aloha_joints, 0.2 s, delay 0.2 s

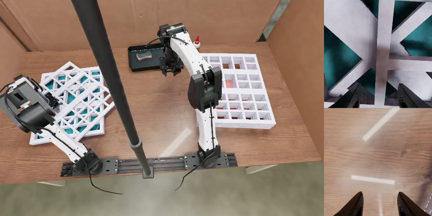R joints 20 121 120 -89 -2 17, 385 -108 182, 5 2 -100, 4 -100 -1, 38. L joints 40 112 78 -53 -1 -11, 280 489 53, 4 3 -100, 78 -62 1, 40. Camera -162 -45 873, 47 -2 -88, -5 -100 -1
[0.701, 1.958, 1.356, -0.926, -0.015, -0.198, 0.43, 0.341, 2.104, 2.101, -1.559, -0.036, 0.305, 0.41]

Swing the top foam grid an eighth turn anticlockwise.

[0.700, 1.944, 1.351, -0.924, -0.036, -0.190, 0.43, 0.384, 2.143, 2.166, -1.581, -0.009, 0.357, 0.41]
